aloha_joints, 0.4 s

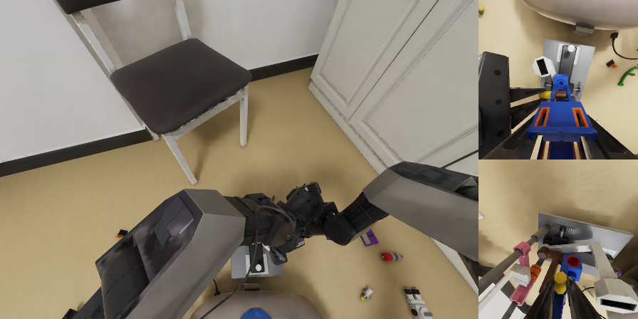R joints 27 137 -65 -27 14 97, 337 -70 219, 11 52 -85, -95 -21 -25, 14. L joints -52 146 -112 28 35 123, 325 -30 283, 25 6 -97, -22 98 0, 44. Camera 230 40 823, 51 0 -86, -1 -100 0
[-0.904, 2.542, -1.948, 0.486, 0.611, 2.147, 0.46, 0.466, 2.383, -1.128, -0.480, 0.241, 1.697, 0.15]

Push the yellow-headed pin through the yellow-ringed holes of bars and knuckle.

[-0.902, 2.529, -1.931, 0.476, 0.607, 2.151, 0.33, 0.464, 2.384, -1.128, -0.482, 0.235, 1.702, 0.00]
